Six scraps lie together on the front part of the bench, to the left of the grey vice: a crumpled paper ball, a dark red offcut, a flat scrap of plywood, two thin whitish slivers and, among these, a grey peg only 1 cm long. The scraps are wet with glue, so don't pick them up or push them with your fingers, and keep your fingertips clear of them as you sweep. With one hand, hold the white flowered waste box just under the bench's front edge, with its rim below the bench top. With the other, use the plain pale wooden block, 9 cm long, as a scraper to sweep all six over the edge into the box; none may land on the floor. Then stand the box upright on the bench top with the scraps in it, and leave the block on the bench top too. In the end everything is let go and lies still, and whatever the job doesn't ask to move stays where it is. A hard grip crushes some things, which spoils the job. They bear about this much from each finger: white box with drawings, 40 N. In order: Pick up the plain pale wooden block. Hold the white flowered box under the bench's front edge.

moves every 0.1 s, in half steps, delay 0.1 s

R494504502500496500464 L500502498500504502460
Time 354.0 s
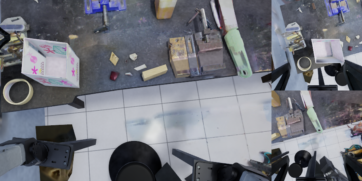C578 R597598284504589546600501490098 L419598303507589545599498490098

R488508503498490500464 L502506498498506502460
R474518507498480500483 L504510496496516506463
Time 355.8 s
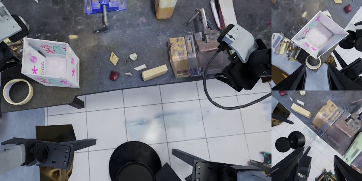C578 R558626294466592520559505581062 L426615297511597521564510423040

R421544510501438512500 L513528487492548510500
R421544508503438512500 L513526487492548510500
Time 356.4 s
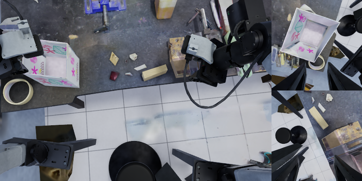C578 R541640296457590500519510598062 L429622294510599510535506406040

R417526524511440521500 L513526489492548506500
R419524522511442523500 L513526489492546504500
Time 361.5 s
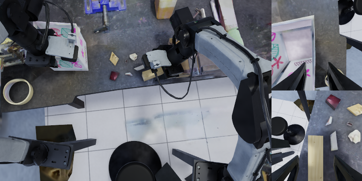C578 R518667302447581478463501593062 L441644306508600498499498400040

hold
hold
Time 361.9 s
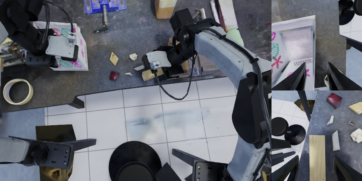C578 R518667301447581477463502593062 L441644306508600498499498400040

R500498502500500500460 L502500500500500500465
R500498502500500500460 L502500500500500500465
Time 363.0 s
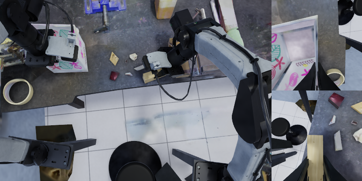C578 R518666300448581475463505593024 L441644305508600495500495400004

R481432525510506503490 L528450465508498498500
R477442529512510503490 L538454452512496499500
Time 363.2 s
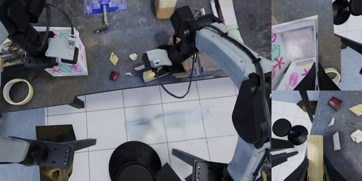C578 R518663301447581475464505593024 L442642301507599493499493400003

R471454527512512503490 L543464438514492499500
R465458526512514503490 L540476428510490499500
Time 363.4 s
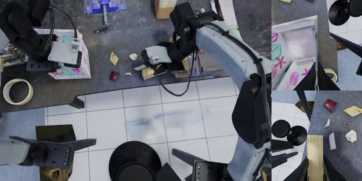C578 R516662302447581477467506594024 L447639296507600496499496400003

R463460528512514503490 L538482428508488498500
R464460530512516503490 L538484430508488500500
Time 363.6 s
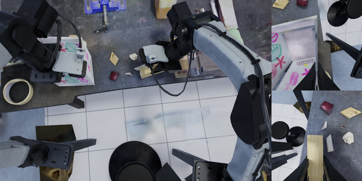C578 R514662304446582479470505595023 L450639290507600496500496400003

R464462530512516503490 L538484430508486500500
R465464528510516503490 L538484430508486498500
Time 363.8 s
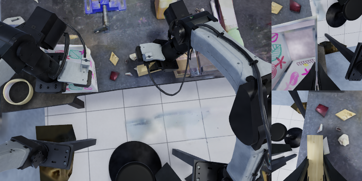C578 R512661305445582482474503596023 L454639283507600496500496400003

R465464528510516503490 L536486430508484498500
R462464530510516503490 L536486430508484498500
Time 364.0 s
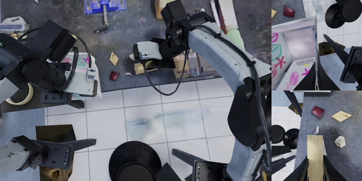C578 R510661306445582484477503597023 L457639278507600497501497400003

R464468530508516502490 L536488430508482498500
R462470530508516500490 L535488432508482498500
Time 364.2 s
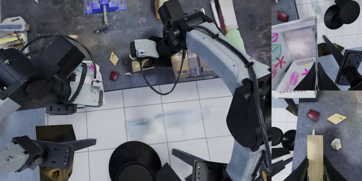C578 R507660309444582488481501598023 L461638270507600498502498400003

R464476530508516500490 L535488432506480498500
R465482528506516500490 L535488434506480498500
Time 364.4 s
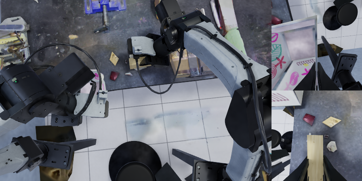C578 R504658311444582492485499599023 L465638264507600499503498400003

R467488526504516500490 L533490434508480498500
R465490528504516500490 L533490434508480498500
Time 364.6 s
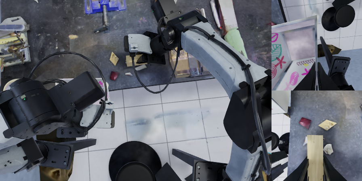C578 R502658312443582495488499599023 L469638257506600498504498400003

R465492526504516500490 L531502449508480498500
R465492526504516500490 L530516463510480499500
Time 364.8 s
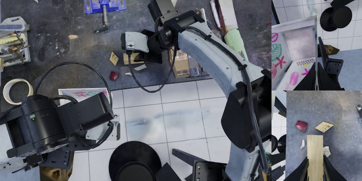C578 R500658314443582497492498600023 L471639250505600499506498400003

R465492528504516500490 L531540488512482499500
R465490528504516500490 L528558501514486499500
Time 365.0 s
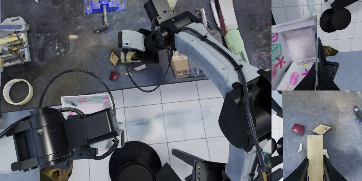C578 R497658315443582499496498600023 L474642248506600501509500400003

R465490528506516500490 L521570513516490501500
R465490528506516500490 L517572517516494503500
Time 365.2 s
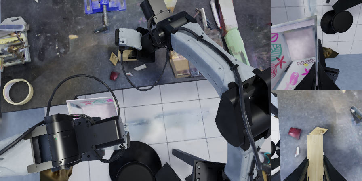C578 R495658317443582502499497600023 L477648248507600503511502401003

R465490528506518500490 L515574523516496503500
R465490528504518498490 L511574525518496503500
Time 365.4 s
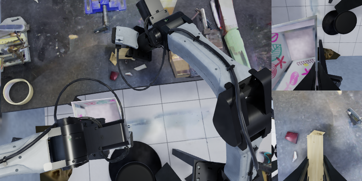C578 R493658318443582504503497600023 L478655249506600506512505401003

R467490528504518498490 L507574526518498503500
R466490530506516500490 L507574526518498503500
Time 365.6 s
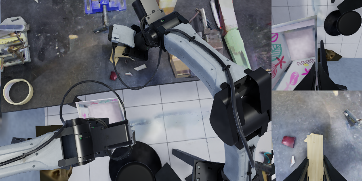C578 R490658320444583507507497600023 L479663250505599509513508401003

R466490530506516500490 L507574526518500503500
R464488530506516500490 L507574526518500503500
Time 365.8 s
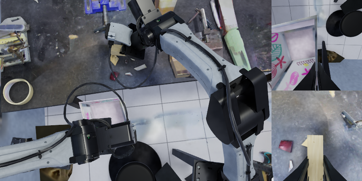C578 R488659321444583509511496599023 L480670251505599511513511401003

R465488528506518500490 L505574526518500503500
R465488528508518500490 L505574526520500503500
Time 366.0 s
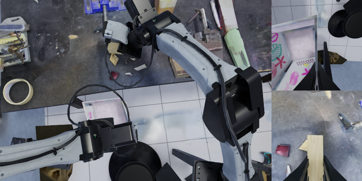C578 R486659323445583511514496599023 L481677253505599514513513402003

R468490530508516500490 L505574528520500503500
R472492533506514500490 L507572528520500503500
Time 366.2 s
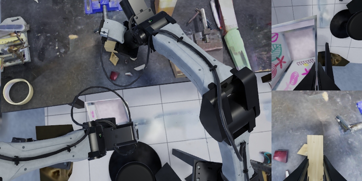C578 R483659324446583514518495598023 L482684254505598517513517402003

R478496535506510500490 L506566534518500503500
R484500535506506500490 L504556536518500505500
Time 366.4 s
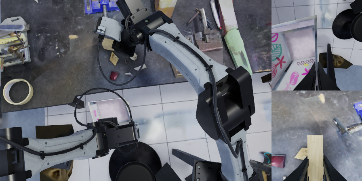C578 R482659327446582516520494598023 L482691255505598520513519403003

R489498523 L502532530514500503500
R493498522 L504514540512500503500
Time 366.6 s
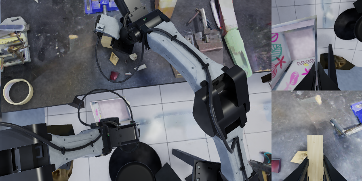C578 R481661328446582517521494598023 L482696256503598522513521403003

R495496522 L507500550512502501500
R495494524 L509498555512502499500
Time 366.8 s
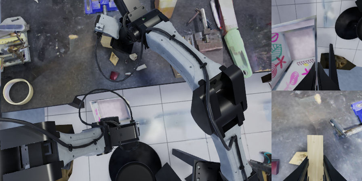C578 R481661329446582517521494598023 L481697258502597522514522403003

R495496520 L517494551510504497500
R495494516 L520490539510504497500
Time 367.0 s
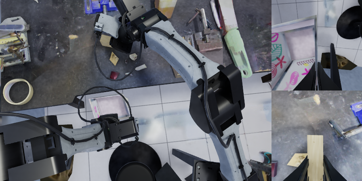C578 R480661330446582517521494598023 L481697260502597523514522404003

R497492516 L520488537510504499500
R497492516 L524486537510504497500
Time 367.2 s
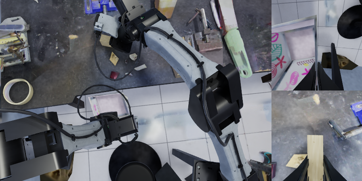C578 R480662330446583517521494598023 L480698261501597523513522403003

R497492516 L526484541510504495500
R499494516 L524484541510502495500
